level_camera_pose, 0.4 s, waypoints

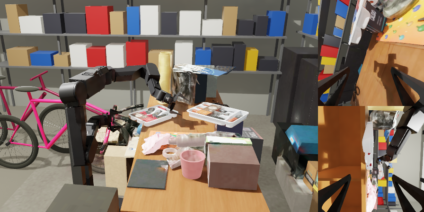R -257 762 1819, 96 1 29, 1 -100 0, 99. L 161 664 1792, 87 36 -32, -46 84 -28, 100. Base. Camera 794, 0 34 94, 100 0 0
R436690705596501529501400500099 L540666698587536468454584472100 B500500500

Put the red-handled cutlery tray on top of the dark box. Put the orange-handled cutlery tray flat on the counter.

R437695718596501528501400500099 L543661686584511447482598492099
